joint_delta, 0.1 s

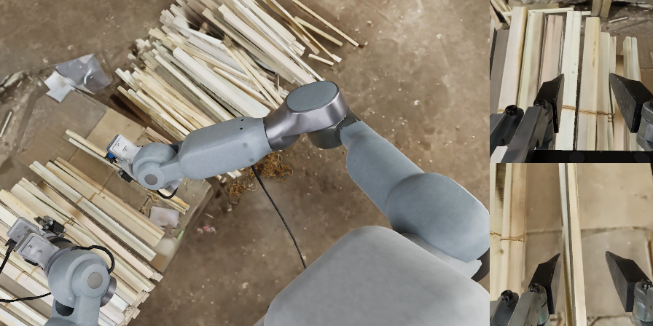R joints -6 79 -58 67 101 -27 47, 591 60 176, 47 13 -87, 29 -96 1, 42. L joints 40 -35 9 -117 -97 22 -71, 536 303 374, 69 21 -69, 30 -95 1, 41. Camera 117 66 1437, 21 -18 -96, -65 -76 0

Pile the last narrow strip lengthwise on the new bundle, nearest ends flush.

R529456538626559476593502 L500500500500500500500501
